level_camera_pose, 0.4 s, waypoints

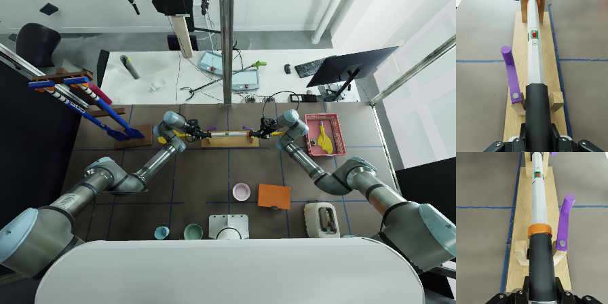R 218 1187 531, -51 86 0, 0 0 100, 37. L -199 1185 521, 48 88 1, 2 0 -100, 37. Camera 1276, -1 95 32, 100 1 0
R555797383449586500500500600037 L450796380548588501502500400037

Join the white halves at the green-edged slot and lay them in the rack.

R554797383449586500500500600057 L450796380548588501502500400056
